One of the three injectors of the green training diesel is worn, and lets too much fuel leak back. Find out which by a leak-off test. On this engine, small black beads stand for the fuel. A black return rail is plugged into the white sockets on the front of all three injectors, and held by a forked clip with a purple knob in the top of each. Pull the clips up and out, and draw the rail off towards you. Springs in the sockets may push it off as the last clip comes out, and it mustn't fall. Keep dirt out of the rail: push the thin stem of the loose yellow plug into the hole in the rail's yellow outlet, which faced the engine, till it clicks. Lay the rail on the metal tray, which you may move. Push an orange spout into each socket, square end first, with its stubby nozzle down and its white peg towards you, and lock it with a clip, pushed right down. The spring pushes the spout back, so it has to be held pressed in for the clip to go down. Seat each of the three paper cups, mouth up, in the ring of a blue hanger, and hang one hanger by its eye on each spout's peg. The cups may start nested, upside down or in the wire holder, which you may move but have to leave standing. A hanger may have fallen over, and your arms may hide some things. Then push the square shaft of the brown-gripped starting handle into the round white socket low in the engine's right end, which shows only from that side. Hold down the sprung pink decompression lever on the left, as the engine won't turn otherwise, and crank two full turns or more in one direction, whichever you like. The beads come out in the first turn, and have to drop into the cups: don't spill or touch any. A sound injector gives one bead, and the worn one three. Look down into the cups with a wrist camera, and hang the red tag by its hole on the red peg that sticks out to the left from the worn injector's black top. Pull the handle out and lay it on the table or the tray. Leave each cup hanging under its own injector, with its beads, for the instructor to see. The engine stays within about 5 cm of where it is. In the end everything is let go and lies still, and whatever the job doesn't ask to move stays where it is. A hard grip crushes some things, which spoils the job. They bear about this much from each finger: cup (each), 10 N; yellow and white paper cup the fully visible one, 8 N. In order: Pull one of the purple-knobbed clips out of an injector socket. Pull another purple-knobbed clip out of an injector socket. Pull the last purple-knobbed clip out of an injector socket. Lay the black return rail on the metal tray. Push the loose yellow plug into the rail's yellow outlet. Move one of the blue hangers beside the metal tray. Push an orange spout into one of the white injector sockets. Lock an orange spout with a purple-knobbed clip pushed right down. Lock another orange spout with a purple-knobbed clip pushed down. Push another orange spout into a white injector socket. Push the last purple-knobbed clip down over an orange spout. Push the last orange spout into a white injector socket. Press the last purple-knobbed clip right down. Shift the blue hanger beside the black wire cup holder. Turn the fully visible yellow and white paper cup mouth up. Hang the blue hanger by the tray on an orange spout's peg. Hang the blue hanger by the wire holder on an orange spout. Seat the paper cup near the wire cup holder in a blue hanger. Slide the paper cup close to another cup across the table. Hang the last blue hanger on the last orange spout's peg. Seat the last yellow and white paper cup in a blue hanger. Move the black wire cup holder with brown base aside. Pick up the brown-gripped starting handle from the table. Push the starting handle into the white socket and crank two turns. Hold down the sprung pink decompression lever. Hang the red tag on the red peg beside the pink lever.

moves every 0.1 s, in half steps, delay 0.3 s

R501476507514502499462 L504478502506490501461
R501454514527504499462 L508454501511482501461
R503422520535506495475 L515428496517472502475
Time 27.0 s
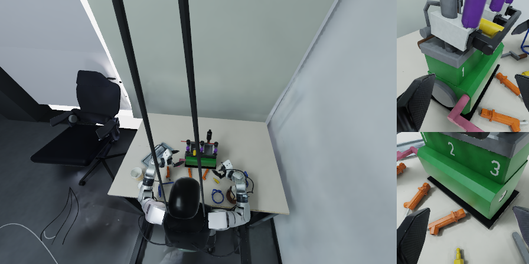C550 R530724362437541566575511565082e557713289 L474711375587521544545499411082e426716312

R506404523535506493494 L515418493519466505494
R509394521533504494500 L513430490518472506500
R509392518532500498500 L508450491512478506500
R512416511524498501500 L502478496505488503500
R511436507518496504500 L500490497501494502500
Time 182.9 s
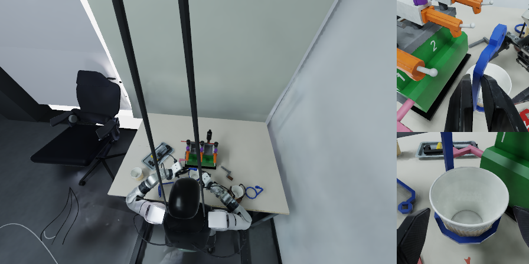C550 R498731347432532566569497573082e557713283 L487713353586535537536508407010e415707306

R497484500
R499494498
R499494498
hold
hold
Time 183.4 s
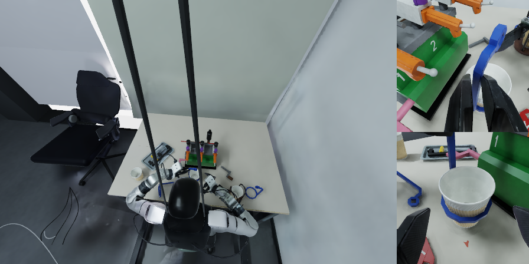C550 R503727343431530566568497573082e561708276 L487713353586535537536508407010e415707306

hold
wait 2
R530480502501500502500
R561460506504502505500
R594440510507504509500 L512508498499488498491
R612424519512506516500 L524516499498478497491
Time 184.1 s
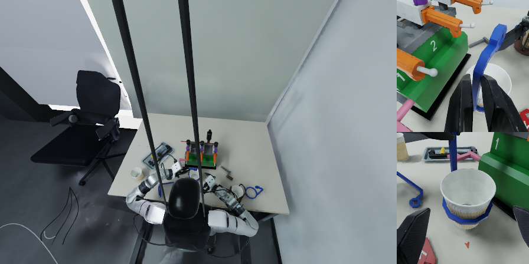C550 R503726342430530565568497573082e562707276 L487713353586535537536508407010e415707306

R626420520515508516500 L538518496492468493491
R634420521516508518500 L541512501490464490491
R639430518515508516500 L534510504489470493491
R644440514512510516500 L524510504488478497491
R647458506507512512500 L510514503491488502491
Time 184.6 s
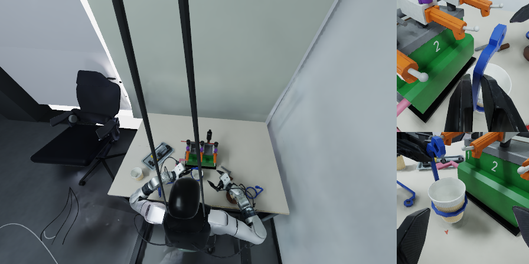C550 R527714343430521568570501572082e565697268 L493713354580531551553505415010e419712307

R648470500503514508500 L508510497493496501491
R624480496503518500500 L502508496
R599490493501520494500 L503506495
R556494494501514494500 L502504496
R529494498502508496500 L503504498
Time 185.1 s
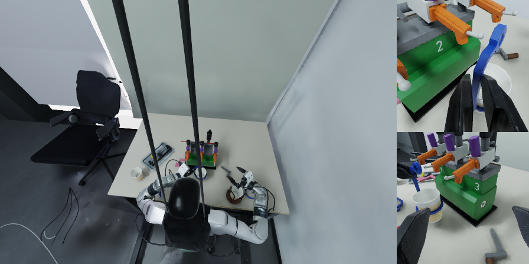C550 R552706344432513572573504568082e565695269 L495714355575532558561500421010e425716310

R513496500 L503504498
R510496500
R510498500
R508496501
R507498499
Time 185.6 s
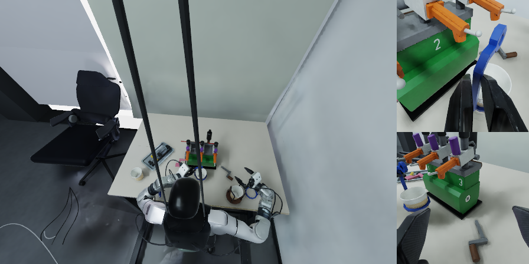C550 R561706343437514577577503563082e566694269 L496715354575533557561499421010e425717310

R506500501
R503500500
hold
hold
hold
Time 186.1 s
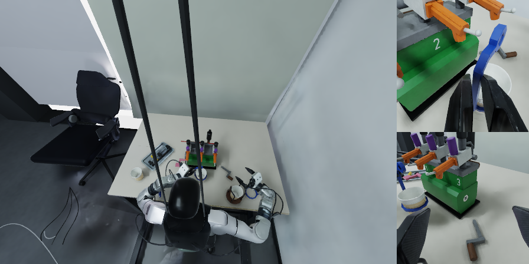C550 R562705343438514578578502562082e566694269 L496715354575533557561499420010e425717310

L498500507
L497500512
L497500515
L497500512
L498500507
L497500510
